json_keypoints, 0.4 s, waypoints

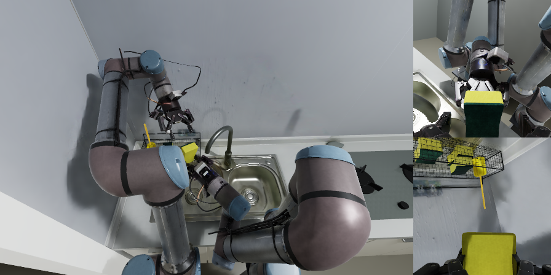R 392 85 323, 77 63 -6, -61 76 24, 56. L 441 98 405, -71 -36 -60, -59 77 25, 88. Camera -62 7 957, 67 -1 -75, -2 -100 -1
{"right": {"points": [299.2, 9.1, 330.0, 414.8, 56.2, 314.3, 368.6, 114.1, 332.3]}, "left": {"points": [526.4, 141.5, 476.6, 408.7, 139.1, 418.1, 472.7, 56.7, 391.6]}}

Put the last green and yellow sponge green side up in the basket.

{"right": {"points": [298.9, 10.0, 331.7, 402.3, 72.6, 321.3, 380.5, 99.8, 329.8]}, "left": {"points": [480.3, 119.7, 434.5, 363.3, 119.0, 374.4, 426.6, 35.8, 348.8]}}
